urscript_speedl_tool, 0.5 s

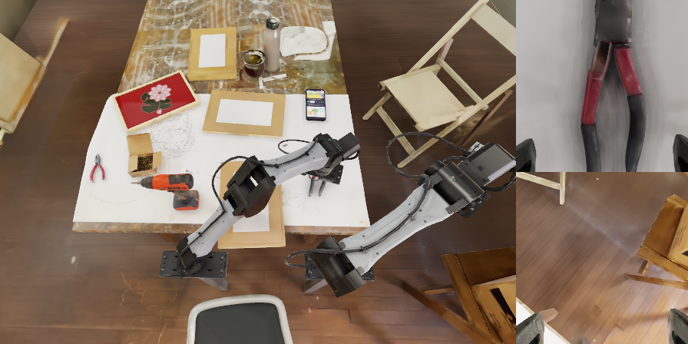R 452 630 276, 54 78 33, 63 -11 -77, 78. L 194 877 447, 6 97 24, 95 2 -30, 87. Camera 933, -2 89 46, 100 2 0

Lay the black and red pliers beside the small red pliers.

speedl(in_tool([0.000, 0.000, 0.000, 0.00, 0.00, 0.00]), a=5) # right
rq_move(51) # right
speedl(in_tool([-0.010, 0.012, 0.054, 0.00, 0.00, 0.00]), a=5) # left
rq_move(29) # left
